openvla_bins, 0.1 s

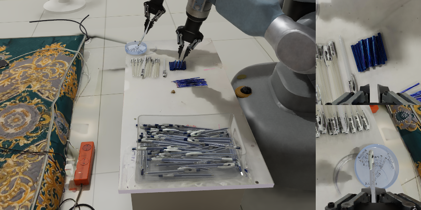R -49 -310 1243, -35 84 42, -91 -41 5, 8. L 86 -171 1061, -20 64 74, 93 37 -6, 13. Camera 609, -1 -78 -63

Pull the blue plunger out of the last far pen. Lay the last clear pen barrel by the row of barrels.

127 130 125 122 124 123 5 126 129 119 125 135 136 31
